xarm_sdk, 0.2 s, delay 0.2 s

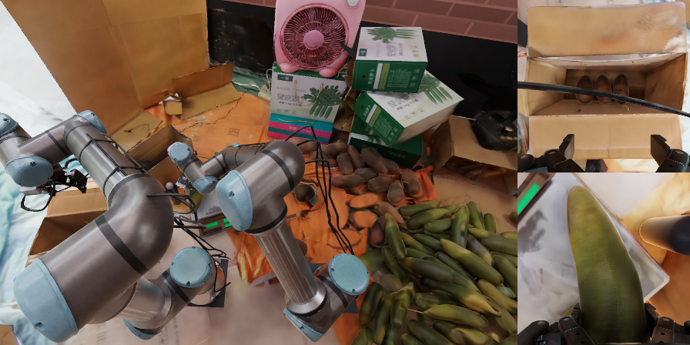R 436 308 161, 26 -2 -97, 39 92 8, 70. L 209 652 421, -1 0 -100, -18 98 0, 88. Camera -195 43 1211, 54 0 -84, 4 -100 2
right.set_servo_cartesian([436.3, 308.3, 161.3, 175.1, 14.1, 155.6])
right.set_gripper_position(679)
left.set_servo_cartesian([209.4, 652.3, 420.7, 180.0, -0.3, -169.9])
left.set_gripper_position(850)

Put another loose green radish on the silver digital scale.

right.set_servo_cartesian([436.4, 308.5, 159.5, 175.0, 14.1, 155.5])
right.set_gripper_position(331)
left.set_servo_cartesian([209.3, 652.4, 420.6, 180.0, -0.3, -169.9])
